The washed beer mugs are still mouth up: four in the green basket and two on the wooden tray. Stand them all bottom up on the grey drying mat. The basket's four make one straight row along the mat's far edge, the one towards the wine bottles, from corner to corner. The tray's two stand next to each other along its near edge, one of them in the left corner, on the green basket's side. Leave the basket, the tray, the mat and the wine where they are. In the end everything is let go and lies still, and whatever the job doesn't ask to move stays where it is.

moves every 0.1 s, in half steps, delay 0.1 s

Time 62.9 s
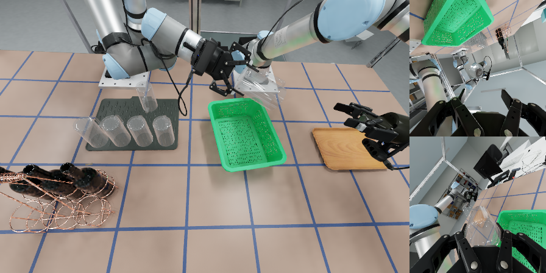C560 R536593351588536470454577456072 L594592327405500531471463412087

R277618643594546574490 L507502497
R270644647591554578490 L504502499
R268658649586560581490
R266664646580566583490
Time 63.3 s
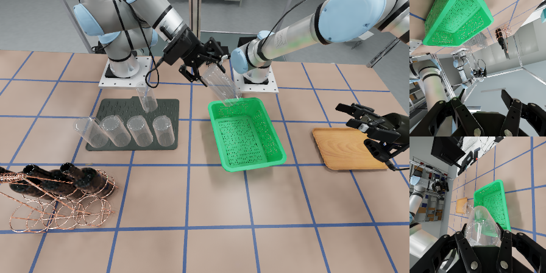C560 R510605366567570476427568496072 L595592327405500531471463412087

R269664645573570586490
R277664636561570585490
R288662631553570584490
R322652610540558570490
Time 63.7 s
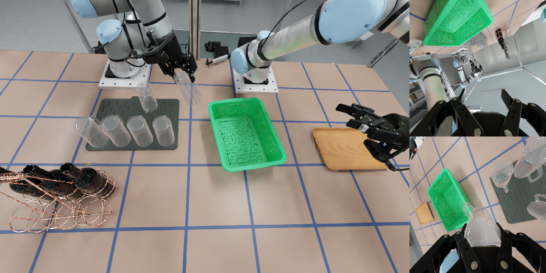C560 R483626383532594489413534536072 L596592327405500531471464412087

R353642590530550560490
R398618563519534541490
R433600542512522527490
R462570524507512516490
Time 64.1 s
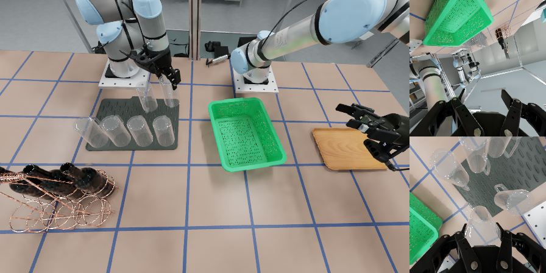C560 R465643394506600498418505558072 L596592327405500531471464412087

R478548514502506509490
R490528506
R495516503
R498508502
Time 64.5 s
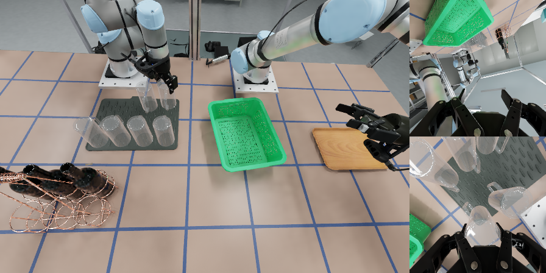C560 R461650397500600500420500561072 L596592327405500531471464412087

R498504502
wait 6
R500504500
R500510502
R497518503
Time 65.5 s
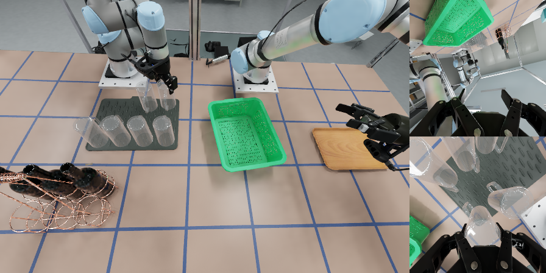C560 R461650397500600500421500561072 L596592327405500531471463412087

R497526505498500498490
R497526503
R497522503
R500516502
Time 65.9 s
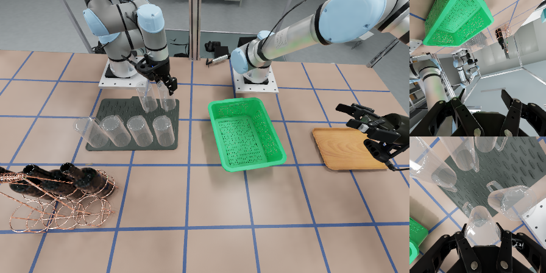C560 R460653397501600499421501561072 L596592327405500531471463412087

R500510502
R500504502500500500516
R500500500500500500516
R500488500500500500516
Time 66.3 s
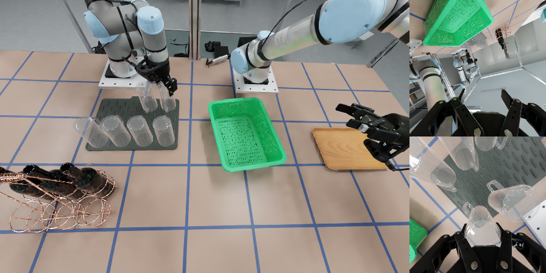C560 R460654397501600499421501561072 L596592327405500531471464412087

R500478500500500500516
R500442500500500500515
R502410500
R502382500
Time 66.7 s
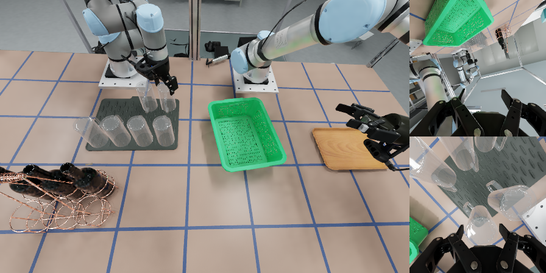C560 R460651397501600499421501561088 L596592327405500531471464412087

R502364500
R500354500
R500352500
R500374502
